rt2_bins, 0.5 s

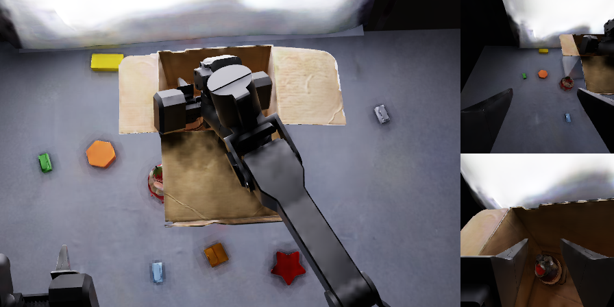R 632 49 136, 75 42 -51, 29 -90 -32, 42. L 351 248 288, 77 0 -64, 0 -100 -1, 86. Camera 279 13 893, 29 -2 -96, -6 -100 0

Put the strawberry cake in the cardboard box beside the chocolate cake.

0 119 129 142 124 130 128 128 128 128 128 128 128 128 0
